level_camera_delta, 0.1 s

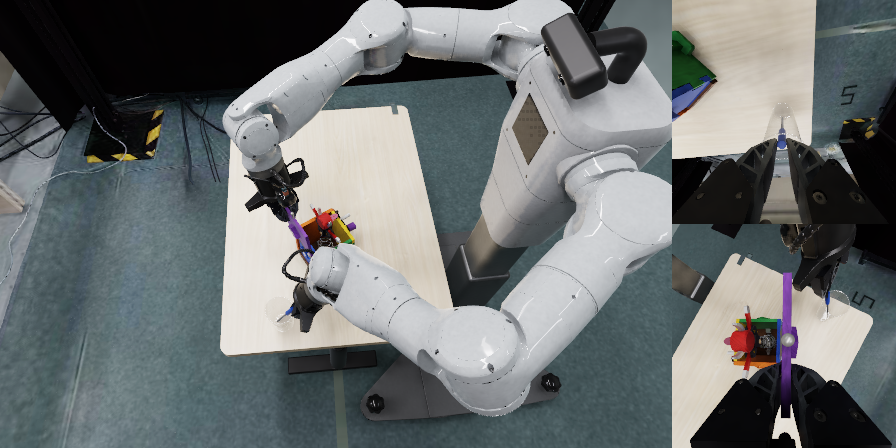R -113 839 514, 21 96 -17, -84 9 -54, 7. L -104 955 331, -42 90 3, -7 0 -100, 10. Camera 1071, 0 86 50, 100 0 0

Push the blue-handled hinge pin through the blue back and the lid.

R500500500500500500493 L500494500500500500490
